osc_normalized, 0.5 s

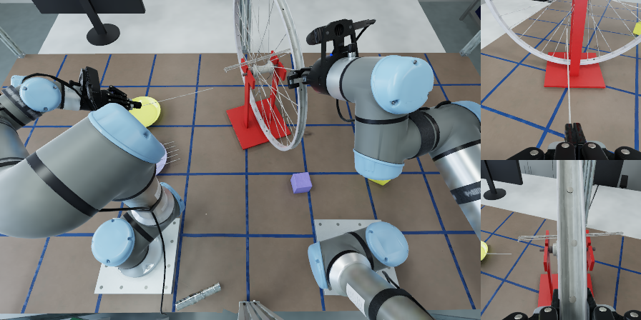R 358 -116 491, 72 26 -64, 35 -94 0, 24. L 442 378 269, 29 -77 -57, -93 -36 0, 4. Camera -114 24 942, 46 0 -89, 0 -100 0

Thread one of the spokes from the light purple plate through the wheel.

[0.000, 0.000, 0.000, 0.000, 0.000, 0.000, 1.00, -0.119, -0.367, 0.274, -0.033, -0.002, -0.014, 1.00]
